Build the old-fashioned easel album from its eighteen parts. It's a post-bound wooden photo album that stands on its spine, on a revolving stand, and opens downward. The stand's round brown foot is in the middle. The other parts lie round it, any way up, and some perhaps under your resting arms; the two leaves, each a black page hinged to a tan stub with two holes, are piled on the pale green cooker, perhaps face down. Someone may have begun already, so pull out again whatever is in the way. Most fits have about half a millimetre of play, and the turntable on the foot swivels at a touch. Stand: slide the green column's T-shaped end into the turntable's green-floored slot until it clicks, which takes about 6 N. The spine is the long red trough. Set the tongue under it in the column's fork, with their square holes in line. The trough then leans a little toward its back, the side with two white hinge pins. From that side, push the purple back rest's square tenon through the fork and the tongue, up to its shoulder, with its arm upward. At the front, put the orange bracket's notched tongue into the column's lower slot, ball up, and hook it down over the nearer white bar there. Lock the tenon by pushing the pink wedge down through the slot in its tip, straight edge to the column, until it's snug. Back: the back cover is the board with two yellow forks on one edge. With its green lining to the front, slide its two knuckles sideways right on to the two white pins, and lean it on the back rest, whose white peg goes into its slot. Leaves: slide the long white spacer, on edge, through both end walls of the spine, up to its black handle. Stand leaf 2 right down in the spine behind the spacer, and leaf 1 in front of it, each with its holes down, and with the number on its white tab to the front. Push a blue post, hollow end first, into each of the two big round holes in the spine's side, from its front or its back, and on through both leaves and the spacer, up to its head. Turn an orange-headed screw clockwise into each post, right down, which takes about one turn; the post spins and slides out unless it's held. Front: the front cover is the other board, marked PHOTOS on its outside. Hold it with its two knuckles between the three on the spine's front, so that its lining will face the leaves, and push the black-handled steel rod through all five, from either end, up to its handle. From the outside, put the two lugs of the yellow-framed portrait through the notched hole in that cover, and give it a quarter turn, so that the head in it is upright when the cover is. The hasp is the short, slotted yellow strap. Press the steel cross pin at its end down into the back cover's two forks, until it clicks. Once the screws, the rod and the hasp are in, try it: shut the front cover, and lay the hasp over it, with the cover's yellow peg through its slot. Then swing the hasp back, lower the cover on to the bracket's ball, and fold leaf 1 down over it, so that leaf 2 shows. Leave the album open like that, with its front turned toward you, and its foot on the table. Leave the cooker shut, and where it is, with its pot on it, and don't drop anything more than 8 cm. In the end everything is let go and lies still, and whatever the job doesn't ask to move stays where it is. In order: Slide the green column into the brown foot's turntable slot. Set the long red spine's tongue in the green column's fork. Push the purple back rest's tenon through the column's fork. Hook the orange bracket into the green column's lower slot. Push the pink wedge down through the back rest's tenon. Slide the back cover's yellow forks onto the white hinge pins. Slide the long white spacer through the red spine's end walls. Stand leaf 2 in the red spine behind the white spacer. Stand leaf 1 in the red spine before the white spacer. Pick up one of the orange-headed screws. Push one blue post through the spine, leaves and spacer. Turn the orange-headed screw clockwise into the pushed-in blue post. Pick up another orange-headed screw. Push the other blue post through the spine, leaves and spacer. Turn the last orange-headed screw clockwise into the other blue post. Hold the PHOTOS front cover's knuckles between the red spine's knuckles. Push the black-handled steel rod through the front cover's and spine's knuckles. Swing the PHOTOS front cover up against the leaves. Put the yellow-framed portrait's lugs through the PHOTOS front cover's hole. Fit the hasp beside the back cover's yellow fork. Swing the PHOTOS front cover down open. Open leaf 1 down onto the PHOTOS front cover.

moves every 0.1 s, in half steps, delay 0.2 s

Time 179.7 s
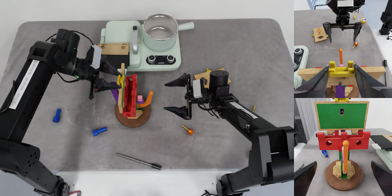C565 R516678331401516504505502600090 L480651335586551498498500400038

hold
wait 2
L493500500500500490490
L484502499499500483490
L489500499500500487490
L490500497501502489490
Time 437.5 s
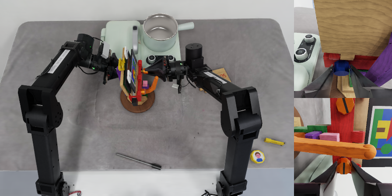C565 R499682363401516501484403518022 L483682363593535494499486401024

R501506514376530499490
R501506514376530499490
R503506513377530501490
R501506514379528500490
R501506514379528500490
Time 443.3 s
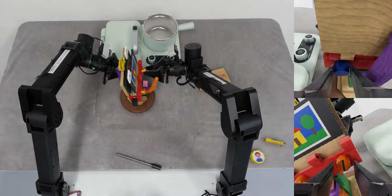C565 R498681361401517501507536593032 L483682363593535494499486401024

R508506514506506498500
R508506514505506496500
R507506512505506496500
R508506514503506498500
R508504514503506498500
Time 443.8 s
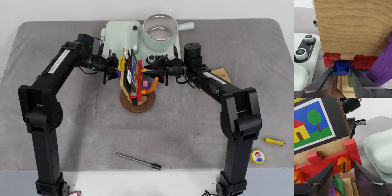C565 R498681361401517501507533594032 L483682363593535494499486401024

R508504514503506498500
R508504514503506498500
R507504512503506498500
R508504514503506498500
R507504512503506498500
R509504511503506498500
R509504511503506498500
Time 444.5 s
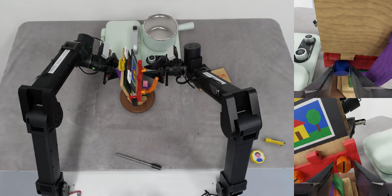C565 R498681361402517502507533594032 L483682363593535494499486401024

R507504510
R507504510
R507504510
R507502510
R507502510
R507502510
R507502510
R507502510
R505502506
R504500505
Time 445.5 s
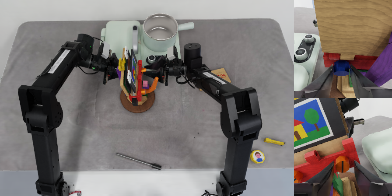C565 R498682362402518503509532594032 L483682363593535494499486401024

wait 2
R500496497500496503500
R501492492499492506500
R501494492499492506500
R500498497
hold
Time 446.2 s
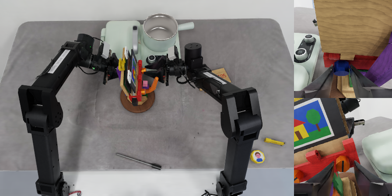C565 R498681361401516501506531595032 L483682363593535494499486401024

hold
hold
hold
hold
hold
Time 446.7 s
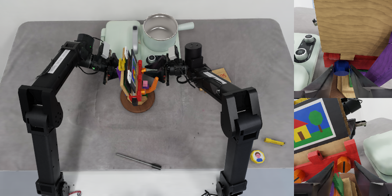C565 R498681361401516500505532595032 L483682363593535494499486401024

hold
hold
R500500500500500500468
R500500500500500500468
R500500500500500500479
R500500500500500500479
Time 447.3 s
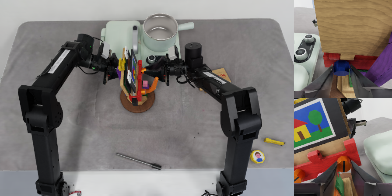C565 R498681361401516500505532595022 L483682363593535494499486401024

R500500500500500500479
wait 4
R499500498459508499490
R497500500416514499490
R497502500393518499490
R498502501386518499490
R498502501384518501490
R500502500384518501490
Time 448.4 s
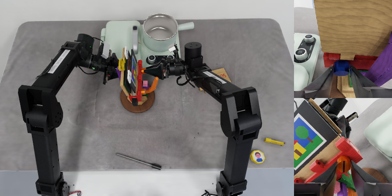C565 R498680362401516500513579560022 L483682363593535494499486401024

R500500500384518501490
R500500500384518501490
R499500498384518501490
R499500498384518501490
R500500500422512500490
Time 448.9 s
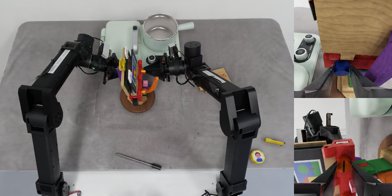C565 R498679363401515500515596475022 L483682363593535494499485401024

R499500498459506499490
R500500497480502500490
R500500497487502500490
R500500497489500499490
R500500497490500500490
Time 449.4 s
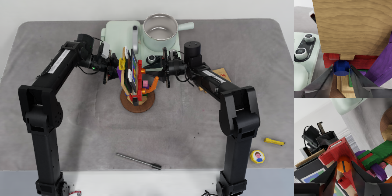C565 R497679363401515501513584448023 L483682363593535494499485401024

R500500497492500499490
R500500497492500499490
R500500497492500499490
R500500497493500500490
R500500497493502500490
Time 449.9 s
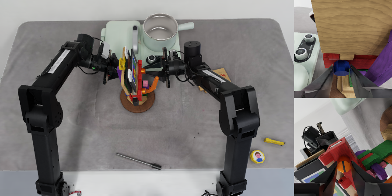C565 R497679364401516500513584447023 L483682363593535494499486401024

R500500497464506500490
R500500497437510500490
R500500497417512501490
R500500497414512500490
R500498497442508499490
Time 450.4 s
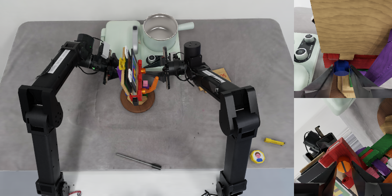C565 R498680364401516501510567426024 L483682363593535494499486401024

R500498497470504500490
R500500497488500501490
hold
hold
hold
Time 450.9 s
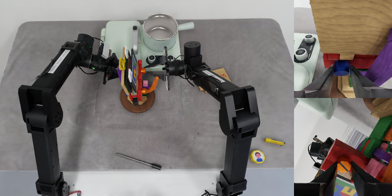C565 R498680364401516501507548412022 L483682363593535494499486401024

hold
L500500500500500500514
L500500500500500500513
L498502501500500500509
L492504506
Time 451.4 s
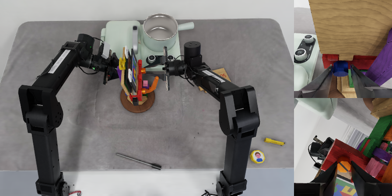C565 R498680364401515501507547412022 L484682362594534492497485401035

L492504506
L493504508
L493504508
L493504508
L493504508
L493504508
L493504508
L493504508
L493504508
L495504506
L494504505
L494506505
R499500498500500500514 L494506505
R500500500500500500507 L494506505
L494506505
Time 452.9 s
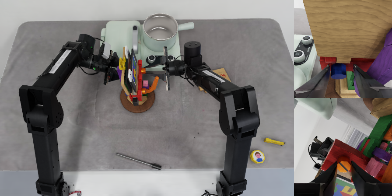C565 R498680364401515500507547412024 L484681362594534492497485401036

R500502510503506498500 L496504505
R500502510502506496500 L498504504
R500502510502506496500 L497506502
R500502510502506496500 L497506502
R499504511503506498500 L497506502
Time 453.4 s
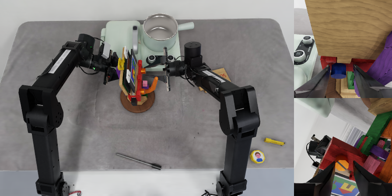C565 R498680363401514498508545411029 L484681362594534493498485401036

R499504511503506498500 L497504502
R499502511503506498500 L497504502
R499502511503506498500 L497506502
R499502511503506498500 L497504502
R499502511503506498500 L497504502
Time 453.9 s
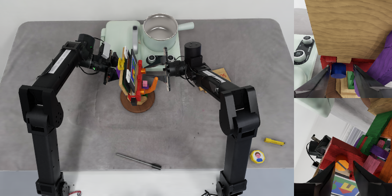C565 R498680363401514498508545411029 L484681362594534493498485401036

R499502511503504498500 L497506502
R499502511503504498500 L497506502
R524502512503504498500 L476494505
R549502515502506496500 L455482507
R567494512509506495500 L433476508501496502500
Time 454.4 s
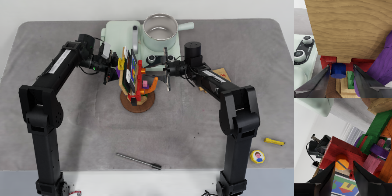C565 R499679363401514498509545411029 L483681362594534493497486401036

R570484509519504495500 L425476507
R542486503549498495500 L454496503505492494500
R519500498574494494500 L482518496509488488500
R506512498585492493500 L500522493515486486500
R510516500588492493500 L499514488516486485500
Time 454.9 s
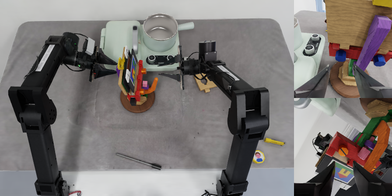C565 R511677363401514499510564423029 L471679362595531498503487401036

R516520501590492492500 L496508478516488485500
R518522501591492491500 L494508469515488486500
R520524500591492491500 L494504466513492487500
R518528501591492491500 L493500468511494489500
R517532499590492489500 L492500473510496493500
